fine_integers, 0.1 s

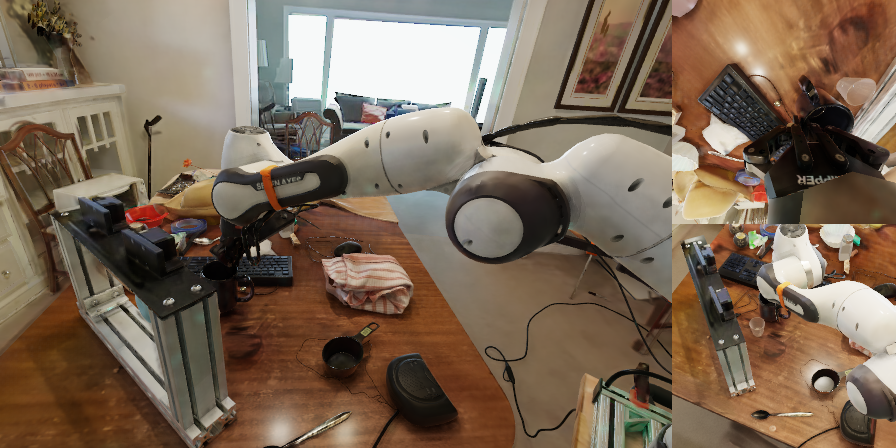R 837 98 104, 19 3 -98, -17 99 -1, 8. Camera 240 495 572, 54 -72 -44, -77 -63 8
83734,9792,10395,-2502,29415,150,770

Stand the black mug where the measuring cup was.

83012,9841,11547,-2592,29589,188,0
